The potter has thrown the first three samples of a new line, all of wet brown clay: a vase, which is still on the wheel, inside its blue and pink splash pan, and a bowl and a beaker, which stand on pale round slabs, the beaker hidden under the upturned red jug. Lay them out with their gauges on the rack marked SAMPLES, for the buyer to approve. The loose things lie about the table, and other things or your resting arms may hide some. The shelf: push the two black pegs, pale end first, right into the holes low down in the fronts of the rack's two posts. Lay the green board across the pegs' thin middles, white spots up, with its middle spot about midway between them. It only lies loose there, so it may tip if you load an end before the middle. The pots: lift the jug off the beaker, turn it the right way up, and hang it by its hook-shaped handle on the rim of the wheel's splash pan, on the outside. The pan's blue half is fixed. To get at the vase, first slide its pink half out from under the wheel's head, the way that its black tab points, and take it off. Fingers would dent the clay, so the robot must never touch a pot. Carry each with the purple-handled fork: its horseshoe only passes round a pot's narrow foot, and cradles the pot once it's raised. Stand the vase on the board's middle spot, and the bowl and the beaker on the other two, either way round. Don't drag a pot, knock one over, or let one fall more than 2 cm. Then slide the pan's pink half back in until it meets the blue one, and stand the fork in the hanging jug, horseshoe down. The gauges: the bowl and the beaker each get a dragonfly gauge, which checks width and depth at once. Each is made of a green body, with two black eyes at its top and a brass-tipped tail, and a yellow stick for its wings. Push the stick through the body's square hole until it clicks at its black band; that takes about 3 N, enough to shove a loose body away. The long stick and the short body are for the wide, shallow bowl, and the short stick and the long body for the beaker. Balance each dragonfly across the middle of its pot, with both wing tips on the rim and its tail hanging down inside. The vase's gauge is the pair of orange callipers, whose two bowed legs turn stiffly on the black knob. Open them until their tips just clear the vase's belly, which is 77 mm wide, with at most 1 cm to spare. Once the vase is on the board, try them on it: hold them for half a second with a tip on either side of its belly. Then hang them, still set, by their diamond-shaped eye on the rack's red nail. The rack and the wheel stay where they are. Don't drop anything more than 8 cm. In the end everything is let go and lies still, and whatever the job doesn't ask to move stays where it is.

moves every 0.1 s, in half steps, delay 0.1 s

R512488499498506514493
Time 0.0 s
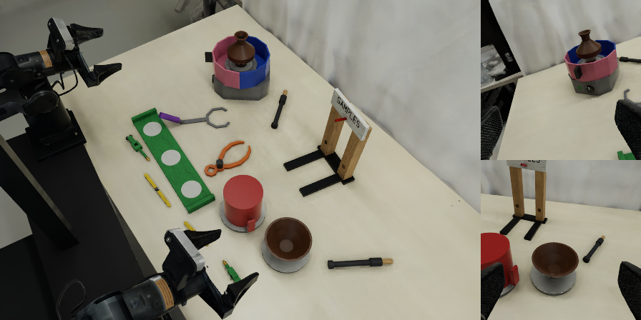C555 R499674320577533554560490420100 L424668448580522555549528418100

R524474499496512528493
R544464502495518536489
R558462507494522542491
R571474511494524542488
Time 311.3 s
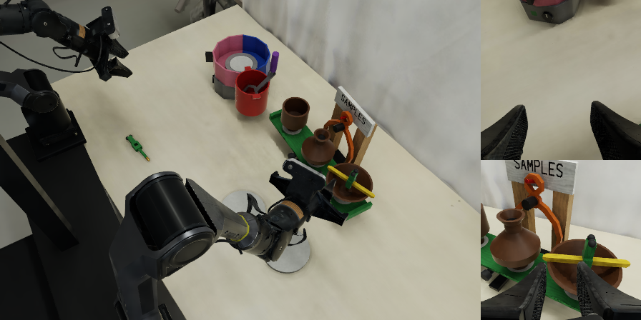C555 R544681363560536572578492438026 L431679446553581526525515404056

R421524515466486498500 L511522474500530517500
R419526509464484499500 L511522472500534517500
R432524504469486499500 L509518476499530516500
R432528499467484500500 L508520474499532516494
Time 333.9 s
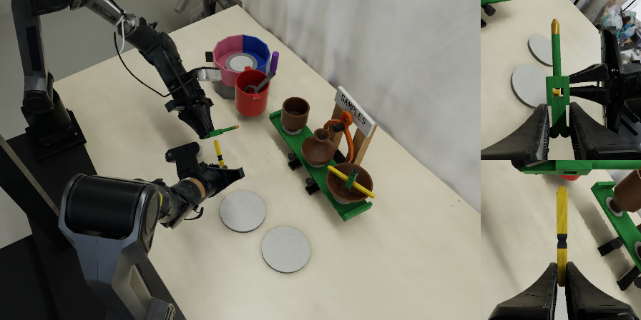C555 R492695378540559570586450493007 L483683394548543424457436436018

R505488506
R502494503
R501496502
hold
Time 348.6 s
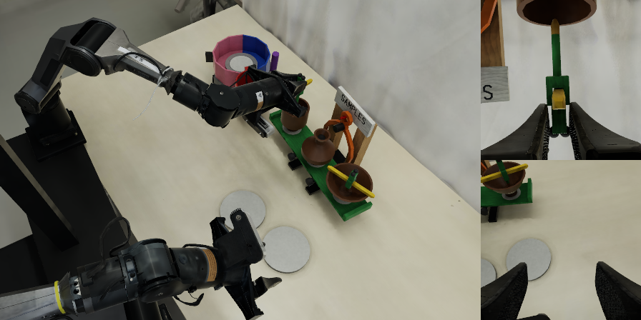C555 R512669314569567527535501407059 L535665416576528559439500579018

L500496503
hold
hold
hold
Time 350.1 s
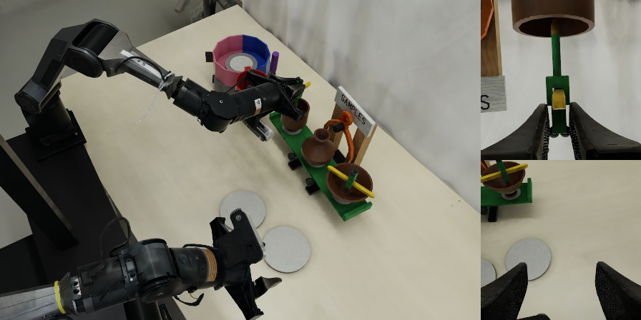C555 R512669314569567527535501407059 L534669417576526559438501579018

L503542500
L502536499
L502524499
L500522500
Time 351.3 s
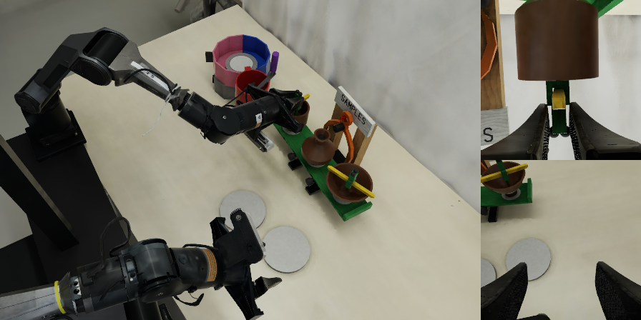C555 R512669314569567527536501407059 L535679417576526559438502579018

L498510501
L498508501
L498508501
L498510501
L498510501
L498508501
L498510501
L498510501
L498508501
L498508501
L498508501
L498508501
L498508501
L498508501
L498506501
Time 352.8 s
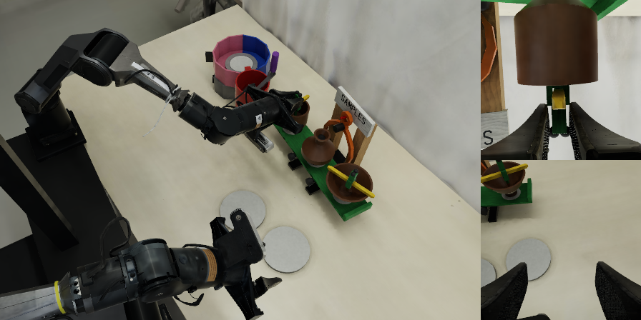C555 R512669314569567527536501407059 L535679417576526560438501579018

hold
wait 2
L500500500500500500516
L500500500500500500516
L500500500500500500512
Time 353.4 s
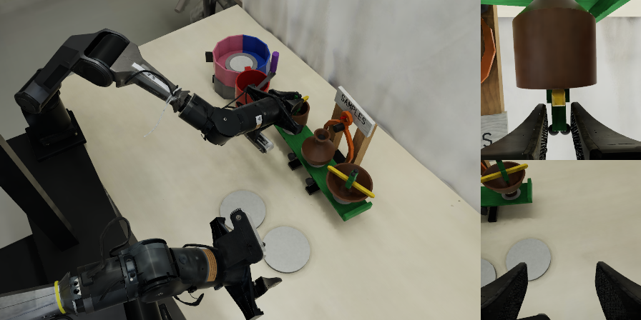C555 R512669314569567527536501407059 L535680417576526560438501578026

hold
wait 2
L478498481
L458494464497498502500
L438482482487492500500
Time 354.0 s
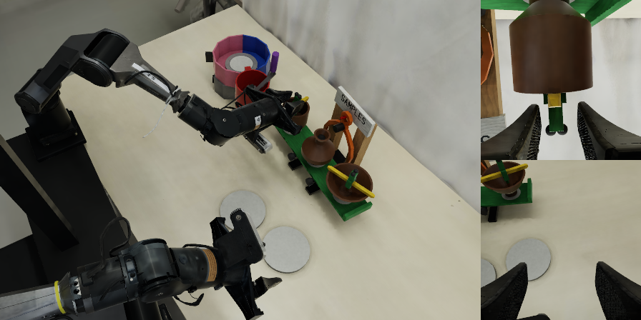C555 R512669314569567527536501407059 L533681417575526561437499578032

L430464500476486495500
L438462517474482492500
L447470543470478493500
L453478561465476494500
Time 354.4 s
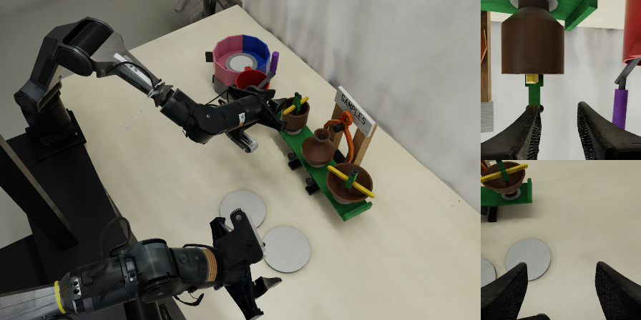C555 R512669314569567527536501407059 L523677417571531563432507573032

L464486555469480496500
L463486561467480493500
L458486560466478491500
L465488544471482492500
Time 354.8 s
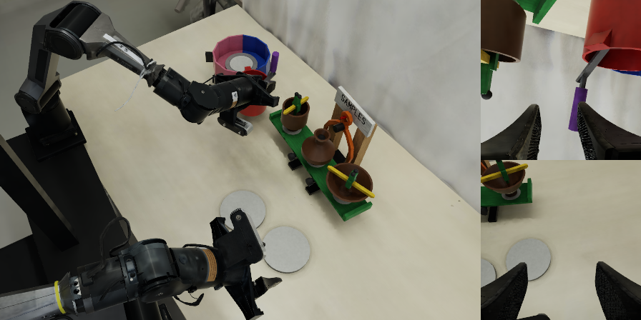C555 R512669314569567527536501407059 L516675428563539567424519562032

L461486545468480491506
L455488549464478489506
L464490535470482490500
L457488540468480487500
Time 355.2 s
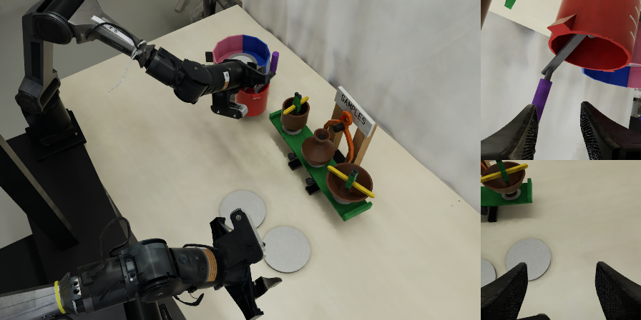C555 R512669314569567527536501407059 L509673436556547568417530548038

L451488545466476485500
L463490528472482489500
L459490531469480486500
L449490536465478484500
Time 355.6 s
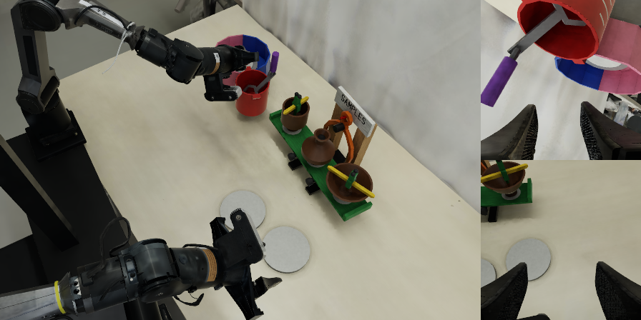C555 R512669314569567527536501407059 L501672444550553568414540532038

L439490536461472479500
L436488538460468477500
L435490534460468477505
L436492528460470477505
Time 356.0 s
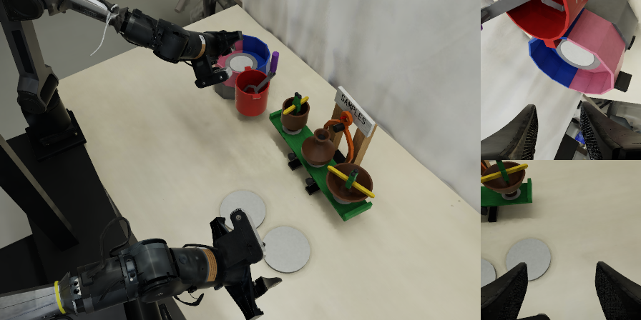C555 R512669314569567527536501407059 L491670451543561566414551509039

L437492523461470475500
L439492519461470475500
L441492515461468472500
L441492512463468471500
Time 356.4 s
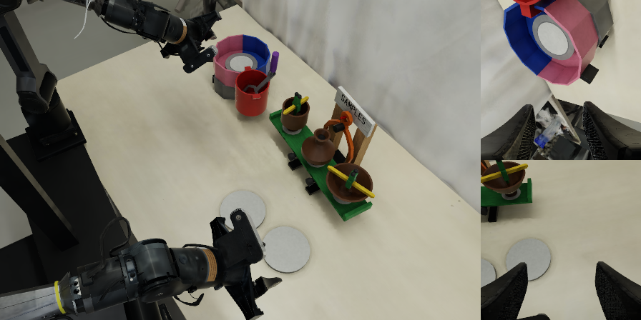C555 R512669314569567527536501407059 L479669457538569562421559483042

L443492508463468471500
L444492505464468469500
L446492501464468469506
L449494499466468468506
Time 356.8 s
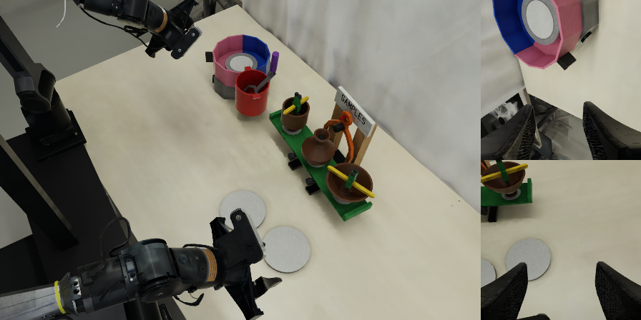C555 R512669314569567527536501407059 L467669460535575556435563457044

L452494496467468467500
L454494495467468467500
L457492493468468464500
L458492491468468464500
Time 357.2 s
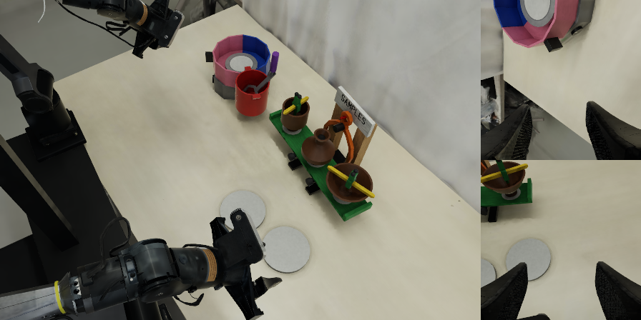C555 R512669314569567527536501407059 L457669461535578551454562436048

L462492489469468463500
L463492488469468463500
L466492485471468462505
L468492487471468462505
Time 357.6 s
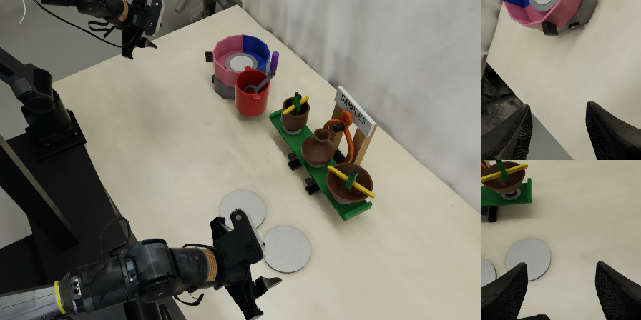C555 R512669314569567527536501407059 L448669461538580546477557421049

L470490487471466462500
L472490486473466461500
L476490485474466459500
L478490487475466461500
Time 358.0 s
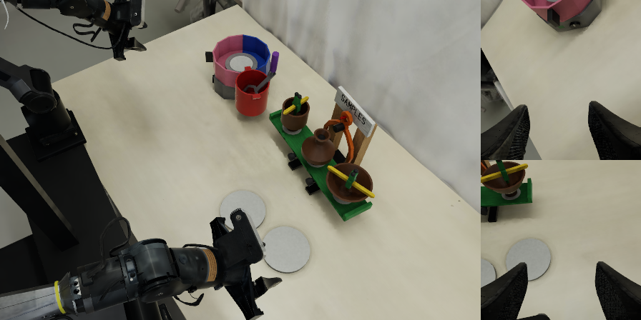C555 R512669314569567527536501407059 L441669459542580543502546411052

L479490489477466460500
L480490487476466458500
L483490488477468457505
L483490488477468457505
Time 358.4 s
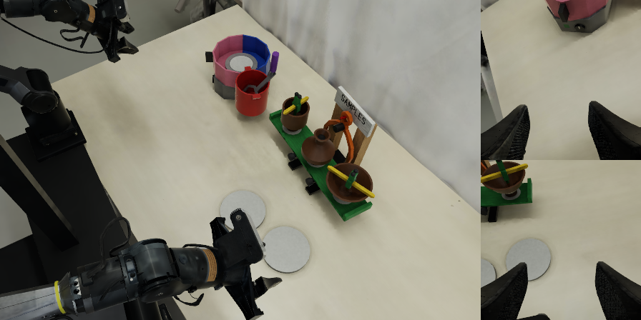C555 R512669314569567527536501407059 L435670457547578541527532409053

L486488491480470460500
L490488493483472465500
L495488496489476468500
L500486500493484475500
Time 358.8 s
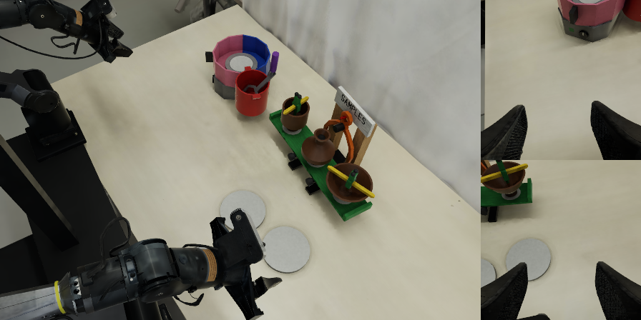C555 R512669314569567527536501407059 L430671455553574541546516413056

L500486500495486476500
L500486500493484475500
L497488500493482475500
L497488500493482475500
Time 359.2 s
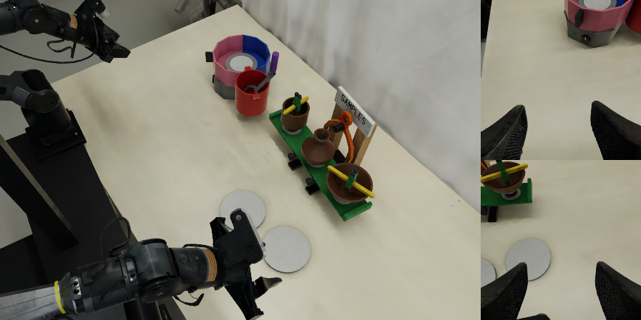C555 R512669314569567527536501407059 L428671455555572543554508416056

L501486502496488481500
L507486502499494486500
L510484503502498489500
L510484503503498490500
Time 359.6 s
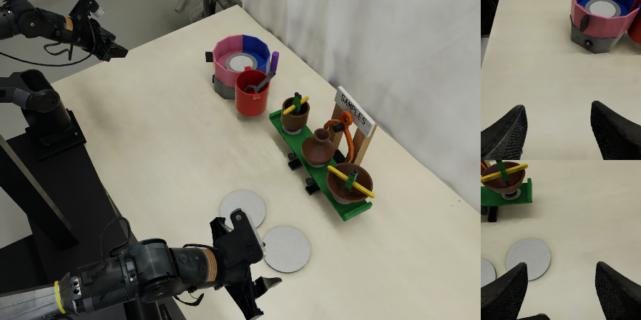C555 R512669314569567527536501407059 L427671454556570544560502420056

L510484503503500490500
L511482504503500490500
L509484506506500491500
L510484503504500489500
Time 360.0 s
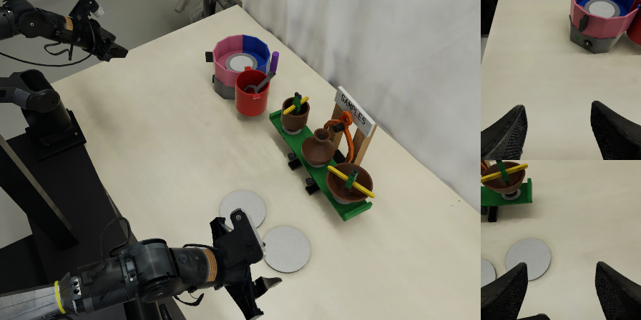C555 R512669314569567527536501407059 L427671454557570544560501420056

L510484503503498490500
L509482506504498492500
L509482506504498492500
L509482506504500492500
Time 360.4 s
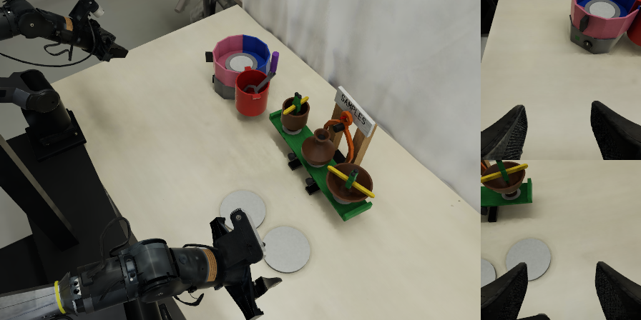C555 R512669314569567527536501407059 L427671454557570544561501421056

L511482504504500492500
L511482504504500492500
L511482504504500492500
L511482504504500492500
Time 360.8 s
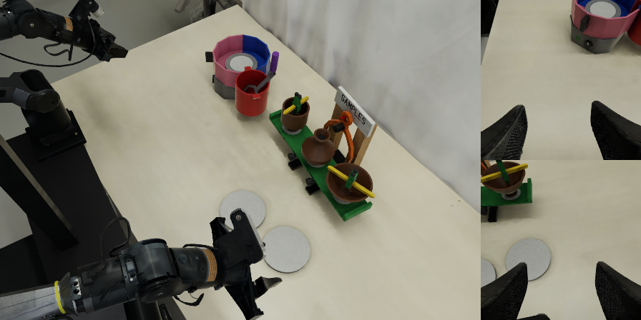C555 R512669314569567527536501407059 L427671454557570544561501421056

L511482504504500492500
L511482504504500492500
L511482504504500492500
L511482504504500492500
L510482503504502492500
L510482503504502492500
L511482504504502492500
L510482503503500490500
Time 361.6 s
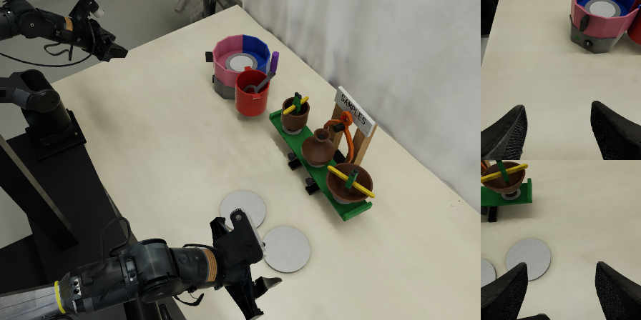C555 R512669314569567527536501407059 L427671454557570544560502420056

L510482503503500490500
L510482503504498492500
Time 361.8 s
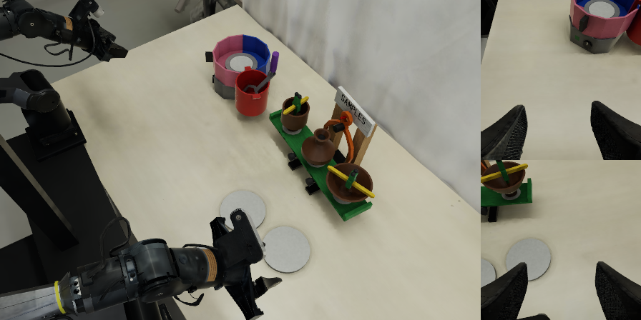C555 R512669314569567527536501407059 L427671454557570544560501420056

done
